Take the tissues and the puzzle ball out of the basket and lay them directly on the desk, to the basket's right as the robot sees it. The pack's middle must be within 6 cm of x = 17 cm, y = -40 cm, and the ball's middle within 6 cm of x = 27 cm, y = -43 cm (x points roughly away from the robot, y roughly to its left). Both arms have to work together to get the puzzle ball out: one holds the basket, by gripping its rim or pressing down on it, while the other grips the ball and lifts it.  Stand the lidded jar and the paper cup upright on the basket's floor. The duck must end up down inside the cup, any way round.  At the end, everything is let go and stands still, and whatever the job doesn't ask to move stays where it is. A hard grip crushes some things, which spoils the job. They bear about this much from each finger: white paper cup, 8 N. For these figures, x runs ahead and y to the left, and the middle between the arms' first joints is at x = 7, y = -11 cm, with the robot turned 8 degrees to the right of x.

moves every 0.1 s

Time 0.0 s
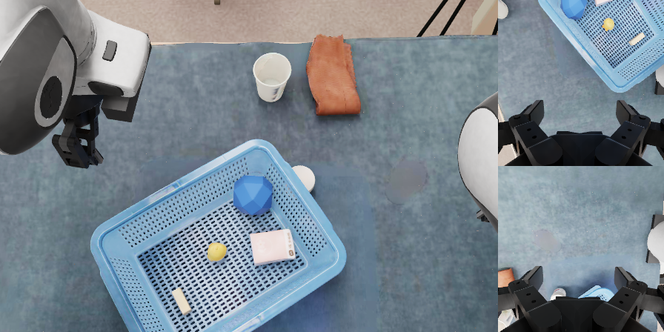C570 R576651301499600495489495401085e562563186 L454648318501600500484501401085e437563201

R487506501502493500500 L499508497499496500475
R473513503504487499500 L498516494498493499475
R471514503504486499500 L498518493498492499476
R463519501505484499500 L497524491498490499491
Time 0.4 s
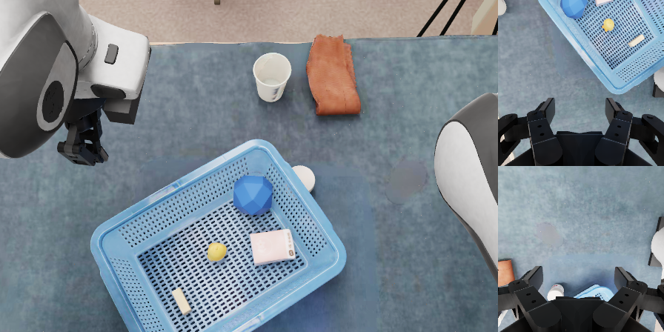C570 R570653302501600497499497400085e563563186 L454650317501600499488499401060e437563201

R460522500505482499500 L497527491498489498500
R464520499505483500500 L497525491498489498500
R461521499505482500500 L497527490497488497500
R459521499506480500500 L497529489497487497500
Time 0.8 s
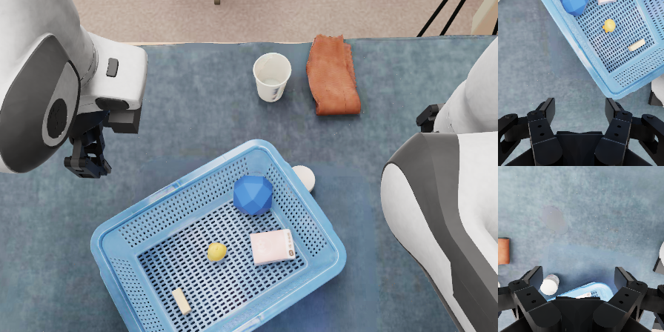C570 R560659303504600502516501401085e565563186 L453656315502600497497497400060e437563201

R463519500505482500500 L498527491497488498500
R460521499505481500500 L498529490497487498500
R458522500505480499500 L498531490497487498500
R463521501504483499500 L498529491497488498500
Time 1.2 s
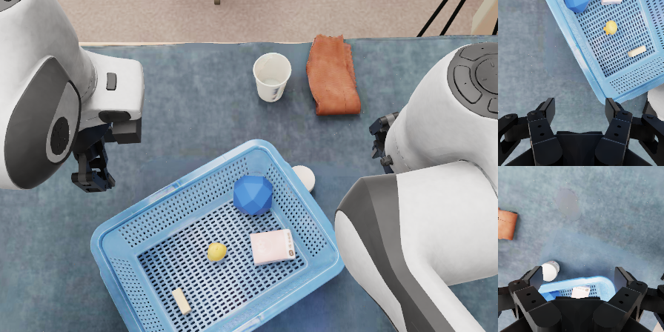C570 R550662304505600508533506406085e567563186 L452661312503600496507496400060e438563201

R461523501503482499500 L498531491497487498500
R459525502503481498500 L498532491496486498500
R463524503502483499500 L498529492496488499500
R461526502502482498500 L498531491496488499500
